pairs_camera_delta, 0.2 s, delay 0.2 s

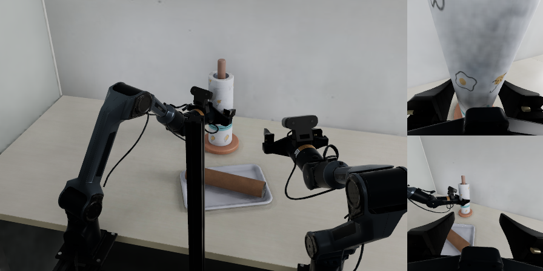R 215 -11 1205, -18 -45 88, 98 -10 15, 99. L 58 -89 1538, 58 -27 77, 81 32 -49, 81. Camera 906, 0 -84 -55

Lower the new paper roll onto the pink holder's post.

R: position x=+0 y=+0 z=+0 grip=-1 | L: position x=+0 y=+0 z=+0 rotation rx=-0.3 ry=-0.2 rz=+0.3 grip=+18
